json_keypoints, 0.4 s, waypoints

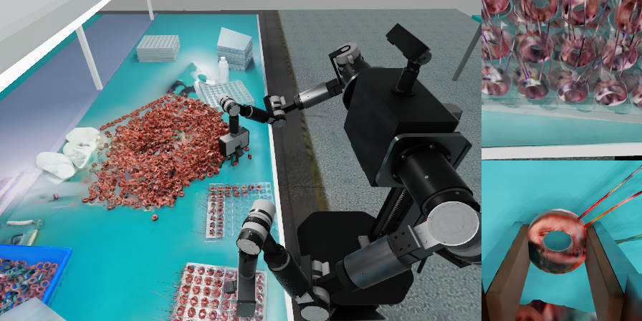R 521 -245 15, 0 0 -100, 77 64 0, 23. L 495 458 129, 3 -1 -100, -4 -100 1, 74. Camera 509 806 965, -1 -75 -67, -100 2 0
{"right": {"points": [521.4, -245.5, 135.1, 505.0, -258.9, 15.1, 537.7, -231.8, 15.1]}, "left": {"points": [490.7, 458.6, 249.0, 492.9, 410.6, 129.4, 496.7, 504.5, 128.7]}}

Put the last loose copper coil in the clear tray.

{"right": {"points": [520.3, -244.4, 150.8, 508.1, -254.6, 30.8, 532.4, -234.5, 30.8]}, "left": {"points": [490.7, 458.6, 249.0, 492.9, 411.0, 129.4, 496.7, 504.1, 128.7]}}
